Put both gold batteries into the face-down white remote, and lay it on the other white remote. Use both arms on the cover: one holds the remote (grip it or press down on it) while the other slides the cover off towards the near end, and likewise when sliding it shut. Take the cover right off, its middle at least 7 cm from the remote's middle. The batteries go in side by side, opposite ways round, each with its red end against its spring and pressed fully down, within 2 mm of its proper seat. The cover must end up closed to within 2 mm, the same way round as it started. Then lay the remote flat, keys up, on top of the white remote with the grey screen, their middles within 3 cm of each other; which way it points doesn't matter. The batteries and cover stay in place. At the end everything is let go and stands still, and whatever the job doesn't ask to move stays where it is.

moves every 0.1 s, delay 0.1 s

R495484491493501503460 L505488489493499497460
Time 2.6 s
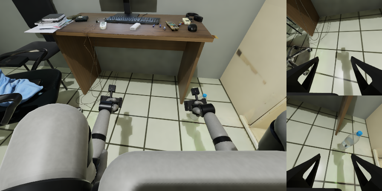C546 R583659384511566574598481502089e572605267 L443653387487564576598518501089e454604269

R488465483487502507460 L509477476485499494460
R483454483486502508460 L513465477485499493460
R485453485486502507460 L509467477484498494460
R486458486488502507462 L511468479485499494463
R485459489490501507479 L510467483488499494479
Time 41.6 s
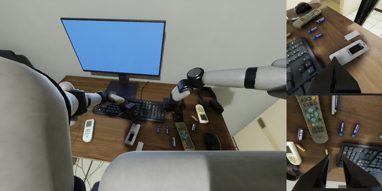C545 R541631348501600500400501499035e595534299 L492639336556562444427503431000e451556304

R504504513500498501500 L496506493
R506504515 L496506493
R508504517501499500500 L497506493
R506503512 L497506493
R503502510 L496506493
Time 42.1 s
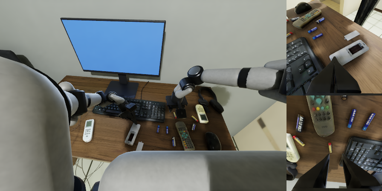C545 R545634354501600500400501496035e592537301 L492639336556562444427503431000e451556304

R503501509500499501500 L496506493
R502501508 L496506493
R502501508 L496506493
R502501508 L496506493
R503500508501500501500 L497506493
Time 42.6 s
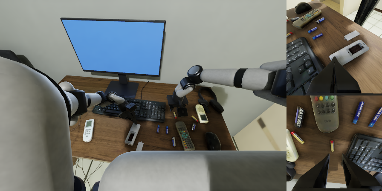C545 R547635357500600499400500494035e590539302 L492639336556562444427503431000e451556304

R501499506 L497506493
R500498503 L496506493
R498498503 L496506493
R499497503 L496506493
R499497503 L496506493
R499497503 L496506493
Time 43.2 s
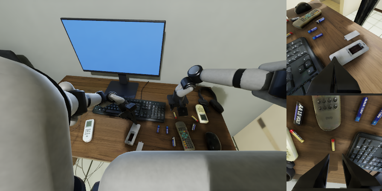C545 R547636358500600500400500494035e590540302 L492639336556562444427503431000e451556304

R500498502 L496506493
L496506493
L496506493
L497506493
L496506493
L496506493
L496506493
L496506493
R503507499500499500491 L496506493
R505512498500498500491 L496506493
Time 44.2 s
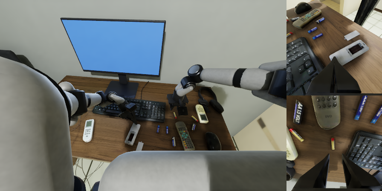C545 R547636359499600501400499494032e589540302 L492639336556562444427503431000e451556304

R505515496499498499495 L496506493
R501511497499498500500 L496506493
R499506499 L496506493
R499505500 L497506493
R499506500 L496506493
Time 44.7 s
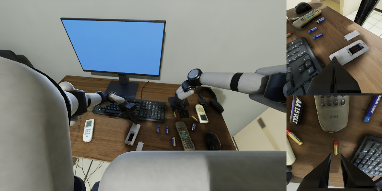C545 R549641358500600500400500492027e589543303 L492639336556562444427503431000e451556304

R498507500 L496506493
R497508500 L496506493
R498506500 L496506493
R498503499 L496506493
L496506493
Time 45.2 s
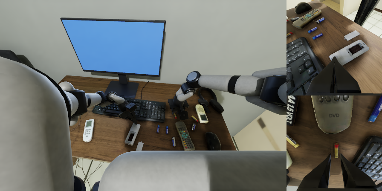C545 R549644357500600499400500491027e588545303 L492639336556562444427503431000e451556304

L496506493
L496506493
L496506493
L496506493
L496506493
L496506493
L496506493
L497506493
L497506493
L496506493
L496506493
R500500500501500500480 L496506493
R500500500501500500480 L496506493
R501500500500500500492 L496506493
L496506493
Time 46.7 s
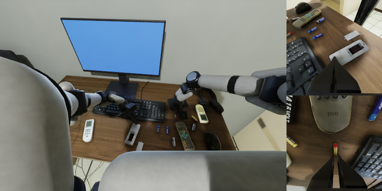C545 R549644358499600500400499491009e588545303 L492639336556562444427503431000e451556304

R502494498 L497506493
R502489497 L496506493
R492479486502503498500 L496506493
R483472476504506496500 L496506493
R478473473504505497500 L496506493
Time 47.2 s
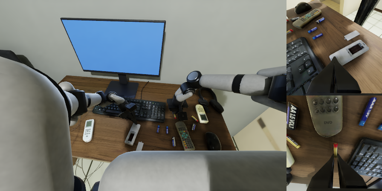C545 R545640353500600502400500494009e591542301 L492639336556562444427503431000e451556304

R483478478504505497500 L496506493
R488482478503506497500 L496506493
R493488485502504498500 L497506493
R489490485502504498500 L497506493
R485490481503506497500 L496506493
